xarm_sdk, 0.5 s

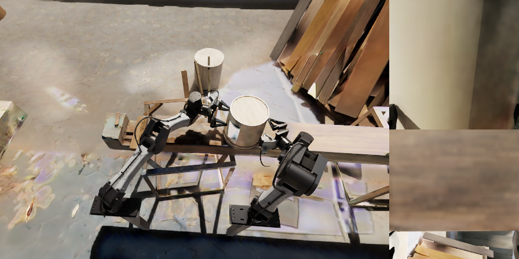R 377 -372 129, 86 46 -21, 21 5 98, 97. L 446 -181 116, -28 -96 2, -96 28 0, 98. Camera -166 -48 925, 54 3 -84, 6 -100 1
right.set_servo_cartesian([376.5, -371.6, 128.8, 102.3, -3.0, 117.4])
right.set_gripper_position(841)
left.set_servo_cartesian([445.8, -181.4, 116.1, 10.2, -88.6, 63.4])
left.set_gripper_position(850)

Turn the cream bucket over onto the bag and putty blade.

right.set_servo_cartesian([363.6, -348.0, 111.3, 100.8, -7.3, 124.2])
right.set_gripper_position(846)
left.set_servo_cartesian([425.2, -203.4, 106.5, -62.5, -87.9, 134.3])
left.set_gripper_position(849)
